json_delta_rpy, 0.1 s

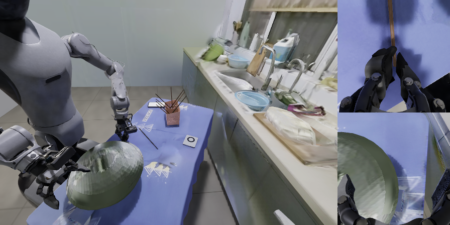R 451 -254 223, 79 9 -61, 13 -99 3, 121. L 300 133 23, 18 -35 -92, -49 -84 23, 0. Camera 829 -367 706, -32 76 -57, 92 39 0

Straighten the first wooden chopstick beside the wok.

{"left": {"position": {"x": -1.6, "y": 1.4, "z": 0.3}, "rotation": {"roll": 2.0, "pitch": -1.2, "yaw": 2.4}, "grip": 0.23}}
